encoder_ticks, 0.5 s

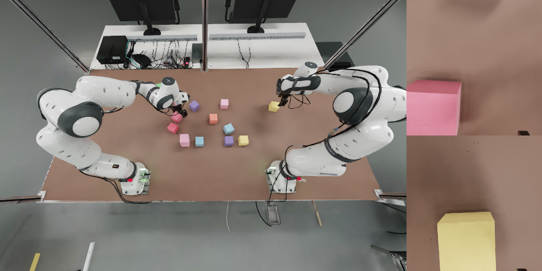R joints -12 10 6 -131 -1 142 -81, 528 -588 113, 0 -1 -100, 97 -24 0, 85. L joints -10 11 -28 -132 8 142 -11, 415 210 112, -1 0 -100, -54 -84 1, 86. Camera -110 30 1031, 36 0 -93, -1 -100 0
1906,2166,2111,552,2032,3668,1122,85,1932,2172,1735,548,2140,3661,1925,86

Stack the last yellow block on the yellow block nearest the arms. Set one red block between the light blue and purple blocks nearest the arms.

1906,2166,2111,552,2032,3668,1122,86,1965,2138,1745,506,2121,3679,1996,86
